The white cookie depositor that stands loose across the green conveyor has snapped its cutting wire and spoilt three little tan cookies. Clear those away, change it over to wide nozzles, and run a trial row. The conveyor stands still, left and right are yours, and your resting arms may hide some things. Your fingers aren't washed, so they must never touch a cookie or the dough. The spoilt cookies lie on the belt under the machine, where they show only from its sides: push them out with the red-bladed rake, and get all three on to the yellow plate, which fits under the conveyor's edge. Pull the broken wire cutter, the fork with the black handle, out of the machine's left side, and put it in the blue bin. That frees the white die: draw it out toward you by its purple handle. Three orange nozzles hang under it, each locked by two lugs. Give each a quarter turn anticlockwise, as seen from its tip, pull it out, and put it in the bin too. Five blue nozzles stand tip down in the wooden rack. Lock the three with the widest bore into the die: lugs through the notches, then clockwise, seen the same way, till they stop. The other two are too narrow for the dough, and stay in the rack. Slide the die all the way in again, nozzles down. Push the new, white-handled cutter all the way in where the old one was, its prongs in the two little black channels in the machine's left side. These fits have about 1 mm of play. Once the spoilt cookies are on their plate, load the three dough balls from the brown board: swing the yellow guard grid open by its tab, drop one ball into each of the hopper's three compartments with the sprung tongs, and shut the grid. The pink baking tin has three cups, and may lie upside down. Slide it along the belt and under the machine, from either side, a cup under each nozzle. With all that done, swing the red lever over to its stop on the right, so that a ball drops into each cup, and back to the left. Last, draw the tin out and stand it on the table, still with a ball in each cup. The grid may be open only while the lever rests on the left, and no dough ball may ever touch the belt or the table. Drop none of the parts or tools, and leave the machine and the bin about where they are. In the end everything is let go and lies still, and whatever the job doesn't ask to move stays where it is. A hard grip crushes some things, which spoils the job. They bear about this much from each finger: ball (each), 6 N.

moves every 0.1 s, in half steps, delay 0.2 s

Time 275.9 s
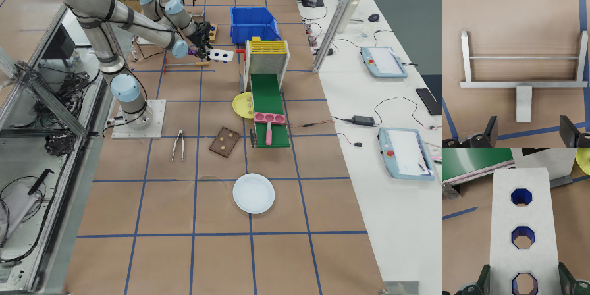C560 R487711520550586507481518404069 L445727669498599486598500482068

R567502413476476500490
R576504393470470501490
R574504389470470503490
R560504403476474502490
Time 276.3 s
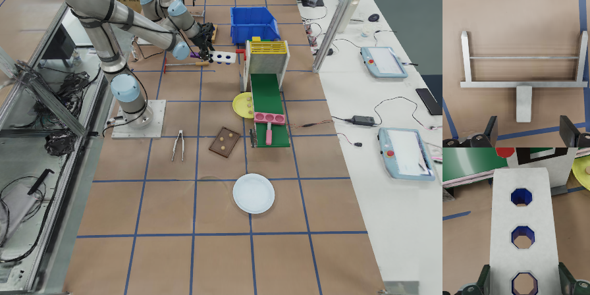C560 R492711514550587505487513402069 L445727669498599486598500482068

R541502431482482502490
R523502458490490500490
R512500478494494500490
R506500490
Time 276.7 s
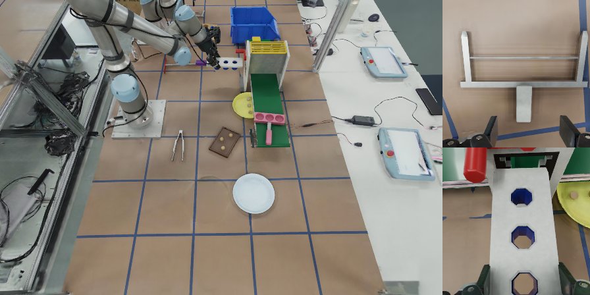C560 R499712502549587501498502400069 L445727669498599486598500482068

R504500496
hold
hold
hold
